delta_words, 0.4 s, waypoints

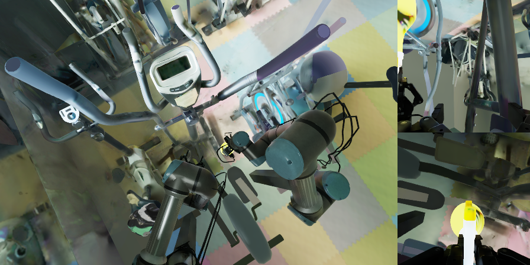R 205 1246 146, 0 100 0, -70 0 72, 16. L -18 1190 97, 36 10 93, -93 0 36, 88. Camera 2074, 0 98 19, 100 0 0

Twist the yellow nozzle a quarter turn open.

R right 9 up 16 away 14 ccw 6 close 16 L right 145 down 35 near 14 tipaway 4 cw 16 tipright 2 close 1
